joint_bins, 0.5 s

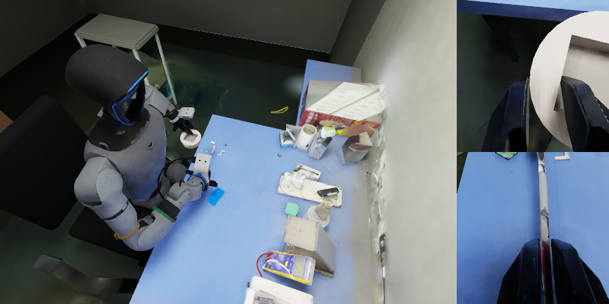R joints -34 -15 62 -14 11 44 29, 147 109 36, -5 76 -65, 100 8 1, 8. L joints 54 -1 46 -23 -3 18 -51, 3 299 8, 59 7 -80, 13 -99 0, 20. Camera 341 -273 782, -16 54 -82, 96 29 1

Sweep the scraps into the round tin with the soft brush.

128 128 128 129 127 128 128 0 130 129 112 138 128 116 143 0
